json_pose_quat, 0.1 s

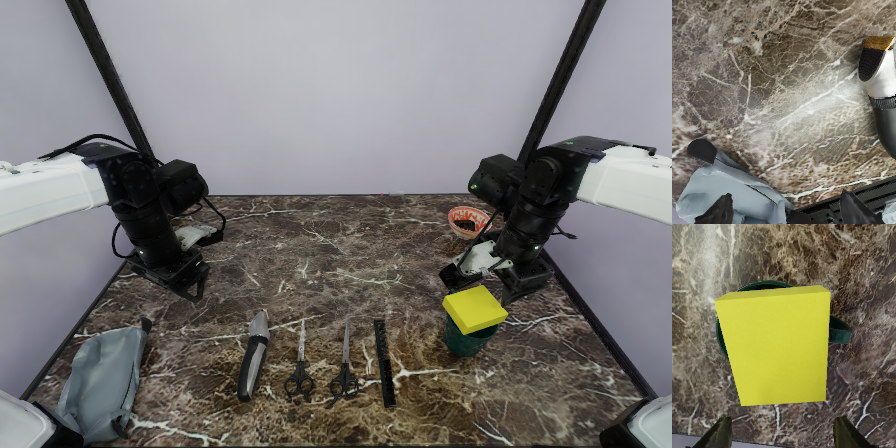R 238 -277 157, 1 0 -100, 97 23 1, 59. L 240 280 151, -1 1 -100, -45 -89 0, 64. Camera -88 1 581, 76 0 -65, 0 -100 -1
{"right": {"position": [0.238, -0.277, 0.157], "rotation": [0.004, 0.619, 0.785, 0.004], "gripper": 0.059}, "left": {"position": [0.240, 0.280, 0.151], "rotation": [0.002, -0.973, 0.230, 0.006], "gripper": 0.064}}

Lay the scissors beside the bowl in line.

{"right": {"position": [0.237, -0.278, 0.153], "rotation": [-0.001, 0.621, 0.784, -0.005], "gripper": 0.060}, "left": {"position": [0.240, 0.281, 0.151]}}
